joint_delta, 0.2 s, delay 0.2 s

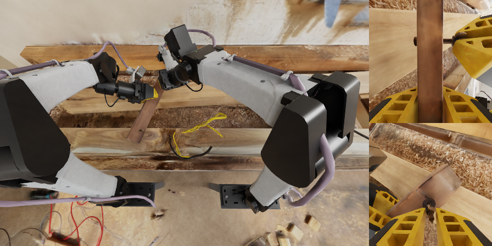R joints 33 112 91 -30 -14 10, 407 92 151, 36 55 -75, 55 -78 -30, 11. L joints 7 104 72 -50 54 10, 360 139 126, 18 -79 -59, -19 -61 77, 21. Camera 58 7 553, 40 1 -92, 1 -100 -1

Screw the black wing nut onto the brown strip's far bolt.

R500503505496503503489 L500500501502491499479
